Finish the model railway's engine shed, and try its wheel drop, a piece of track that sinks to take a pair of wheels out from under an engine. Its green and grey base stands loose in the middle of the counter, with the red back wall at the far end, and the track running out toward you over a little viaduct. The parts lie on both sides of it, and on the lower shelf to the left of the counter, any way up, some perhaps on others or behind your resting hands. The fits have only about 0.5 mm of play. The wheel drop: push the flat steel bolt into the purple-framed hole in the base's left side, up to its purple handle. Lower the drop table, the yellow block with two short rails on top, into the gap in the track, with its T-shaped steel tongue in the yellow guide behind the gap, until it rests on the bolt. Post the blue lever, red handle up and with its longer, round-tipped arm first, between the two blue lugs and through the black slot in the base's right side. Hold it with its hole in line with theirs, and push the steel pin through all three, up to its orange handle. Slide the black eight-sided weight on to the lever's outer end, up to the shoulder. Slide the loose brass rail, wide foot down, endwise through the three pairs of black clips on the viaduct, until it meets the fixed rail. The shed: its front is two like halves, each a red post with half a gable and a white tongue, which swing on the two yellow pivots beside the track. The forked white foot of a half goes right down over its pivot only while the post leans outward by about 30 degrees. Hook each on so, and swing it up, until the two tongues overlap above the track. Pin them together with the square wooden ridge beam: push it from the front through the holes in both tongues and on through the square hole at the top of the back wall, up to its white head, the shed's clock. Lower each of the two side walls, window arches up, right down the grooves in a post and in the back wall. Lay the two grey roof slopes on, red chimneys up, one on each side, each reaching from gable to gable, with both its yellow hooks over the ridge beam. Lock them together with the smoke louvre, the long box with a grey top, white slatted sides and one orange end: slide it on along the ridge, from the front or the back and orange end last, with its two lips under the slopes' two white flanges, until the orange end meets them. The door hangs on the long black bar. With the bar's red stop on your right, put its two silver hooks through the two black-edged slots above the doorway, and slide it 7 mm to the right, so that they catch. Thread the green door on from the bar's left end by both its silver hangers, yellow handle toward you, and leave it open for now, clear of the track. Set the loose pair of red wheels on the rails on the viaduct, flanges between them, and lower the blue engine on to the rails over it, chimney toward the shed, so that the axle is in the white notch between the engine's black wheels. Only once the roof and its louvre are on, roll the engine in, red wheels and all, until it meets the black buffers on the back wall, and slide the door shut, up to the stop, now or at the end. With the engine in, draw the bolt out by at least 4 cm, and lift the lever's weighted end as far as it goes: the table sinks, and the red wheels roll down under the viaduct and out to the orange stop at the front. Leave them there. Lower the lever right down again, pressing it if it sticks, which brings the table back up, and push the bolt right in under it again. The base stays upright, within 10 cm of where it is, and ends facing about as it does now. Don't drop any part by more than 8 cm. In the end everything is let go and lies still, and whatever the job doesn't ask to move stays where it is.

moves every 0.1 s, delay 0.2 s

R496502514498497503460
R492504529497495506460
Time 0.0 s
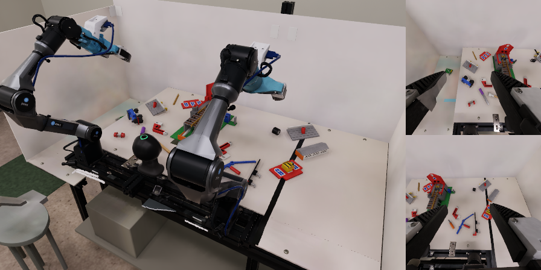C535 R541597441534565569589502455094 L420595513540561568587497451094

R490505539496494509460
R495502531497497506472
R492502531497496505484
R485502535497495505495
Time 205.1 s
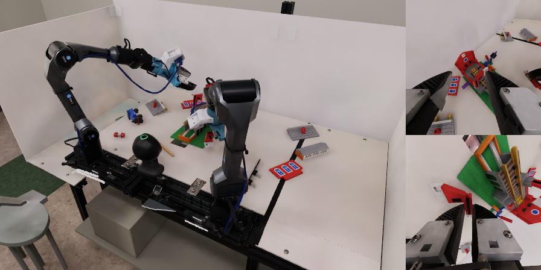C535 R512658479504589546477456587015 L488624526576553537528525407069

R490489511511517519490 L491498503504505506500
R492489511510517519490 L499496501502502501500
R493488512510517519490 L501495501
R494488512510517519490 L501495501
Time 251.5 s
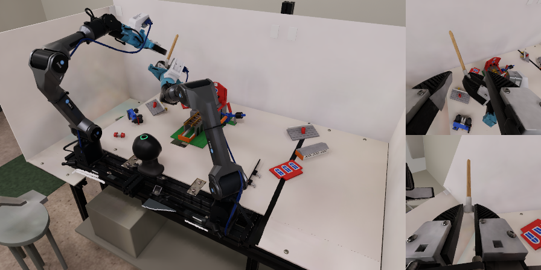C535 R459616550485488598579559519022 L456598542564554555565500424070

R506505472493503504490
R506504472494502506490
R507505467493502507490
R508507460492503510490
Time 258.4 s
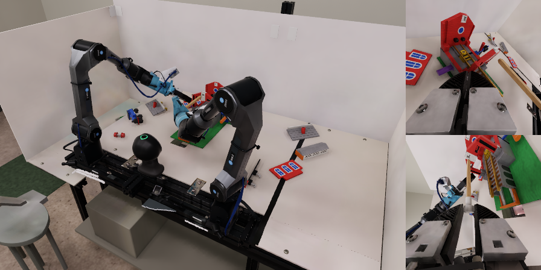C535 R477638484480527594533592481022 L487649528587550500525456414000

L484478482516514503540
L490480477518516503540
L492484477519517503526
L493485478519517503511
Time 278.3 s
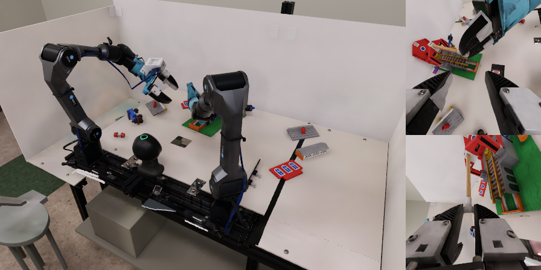C535 R490638512486529595531592477022 L470633511575566496473525407069

R508496504500503502490
R509496503500502502490
R509495503
R510495503
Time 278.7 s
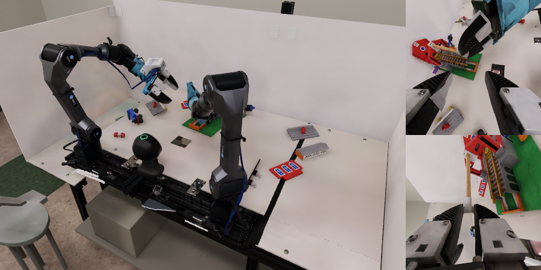C535 R490638512486529594531592476022 L470633511575566496473525407069

R510495503500501502490
R510495502
R510495502
R509495502500501502490
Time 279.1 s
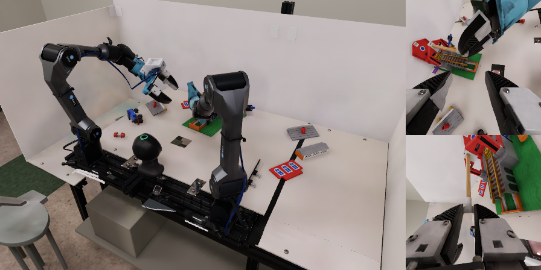C535 R490638512485530594531592476022 L470633511575566496473525407069

R510496502
R510496502501501502490
R509497502
R509498502
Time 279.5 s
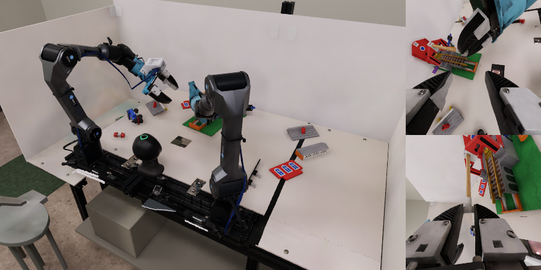C535 R491638512483530594531592476022 L470633511575566496472525407069

R507498503501502501490
R506498503
R506498503502503500490
R506498504502503500490
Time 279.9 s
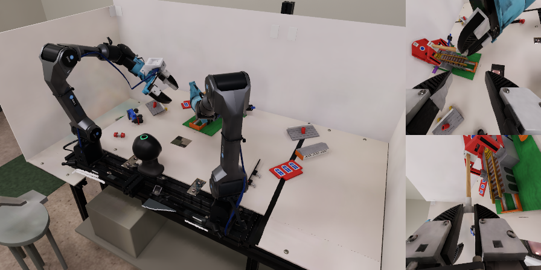C535 R491638512483530594530592477022 L470633511575566496472525407069

R506498505502504500490
R505498505501504500490
R506498504501503500490
R506497504501503501490
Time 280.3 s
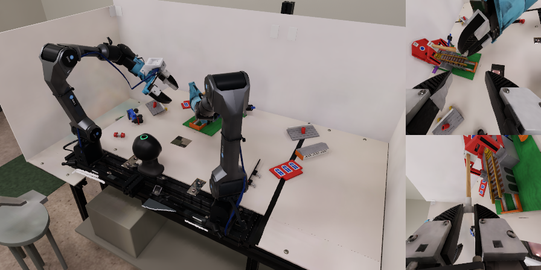C535 R491638513484529594531592477022 L470633511575566496472525407069

R506497504501503501490
R506497504501503501490
R506497504501503501490
R506496504501503502490
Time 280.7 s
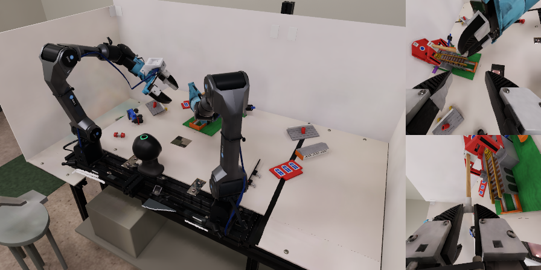C535 R491638513484529594532592477022 L470633511575566496472525407069

R506496504501502502490
R506496504501502502490
R506496504501503502490
R506497504501503501490
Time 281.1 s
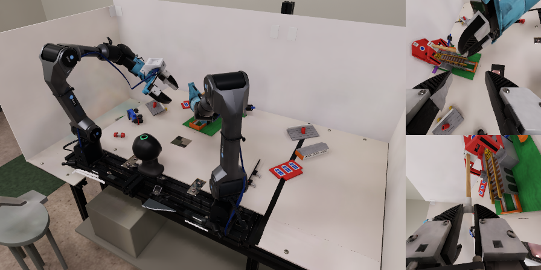C535 R491638513484529594532592477022 L470633511575566496472525407069

R506496504
R506496503
R506496503
R507496503501501502490
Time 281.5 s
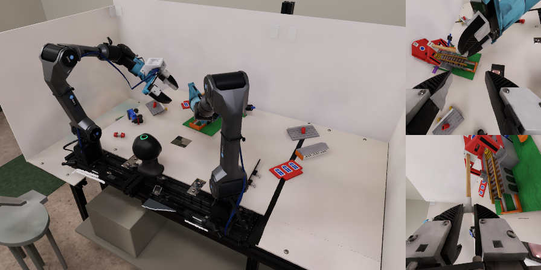C535 R491638513484529594532592477022 L470633511575566496472525407069

R508496502
R508496501501500502490
R507497501501500502490
R506497500500499502490
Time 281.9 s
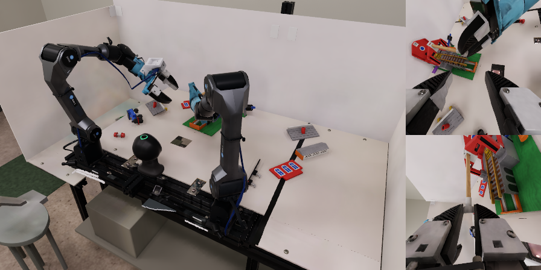C535 R491638513484529594531592477022 L470633511575566496472525407069

R505496500
R505496500500499502490
R505496500
R503497500
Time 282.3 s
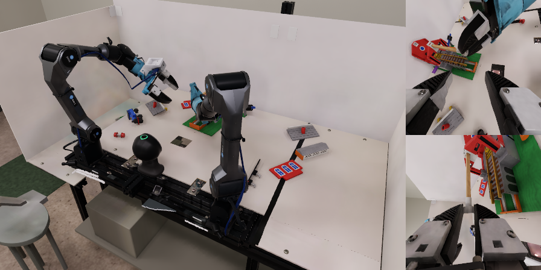C535 R492638512481528594531593479022 L470633511575566496472525407069

R501498501
R501498502501501500490
R501498502
R501499503501502500490
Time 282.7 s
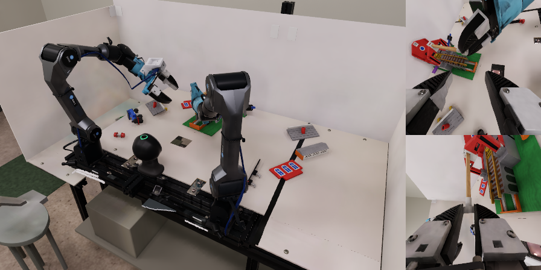C535 R492638512480528594531593479022 L470633511575566496472525407069

R501499503
R501499503501503499490
R501499503501503499490
R501500503
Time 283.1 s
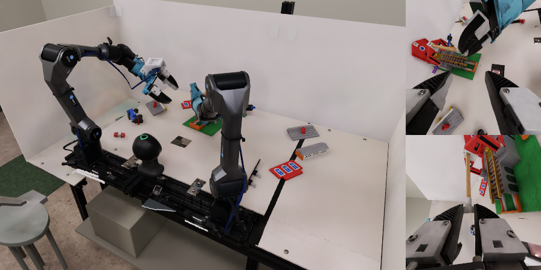C535 R491638512481527594531593479022 L470633511575566496472525407069

R501500503
R503499503501502500490
R505499503
R505499502502501500490
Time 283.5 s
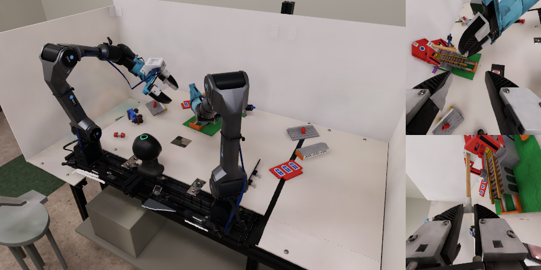C535 R491639513482527595531593479022 L470633511575566496472525407069

R506498502
R507498502501500501490
R507497502
R507497501501500501490
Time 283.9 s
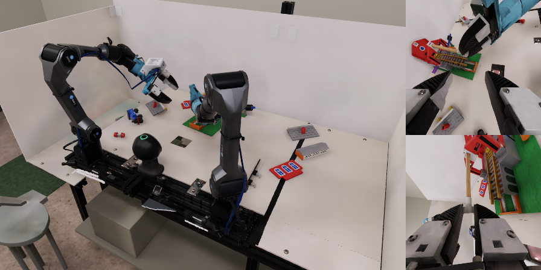C535 R491639513482526595532593480022 L470633511575566496472525407069

R507496501
R507496501501500501490
R507496501
R507496501
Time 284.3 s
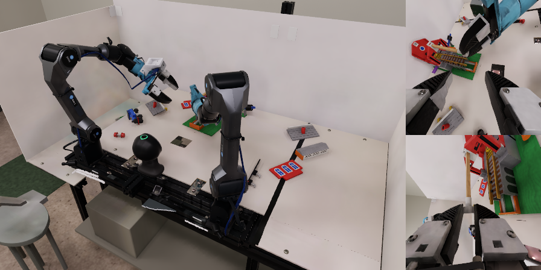C535 R492640512480526594533593481022 L470633511575566496472525407069

R507496502500501501490
R508495502
R508495501500500502490
R508494501
